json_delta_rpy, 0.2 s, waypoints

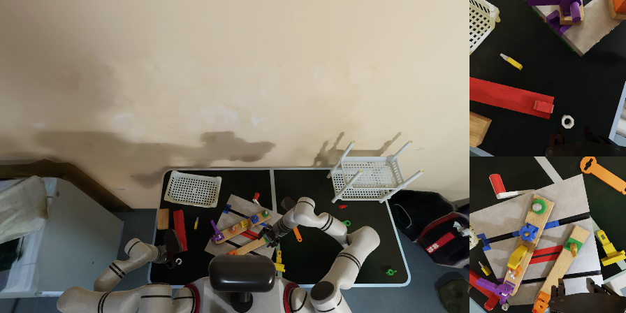R 236 -108 172, -11 32 -94, -62 -76 -19, 41. L 177 294 81, 6 -17 -98, -90 -43 1, 38. Camera -12 21 1329, 50 0 -87, 0 -100 0

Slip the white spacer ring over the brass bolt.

{"right": {"position": {"x": 4.6, "y": -37.2, "z": 1.1}, "rotation": {"roll": 0.4, "pitch": -2.9, "yaw": 5.9}, "grip": 0.66}, "left": {"position": {"x": -2.9, "y": -2.5, "z": -24.1}, "rotation": {"roll": 1.0, "pitch": -0.5, "yaw": -0.8}}}
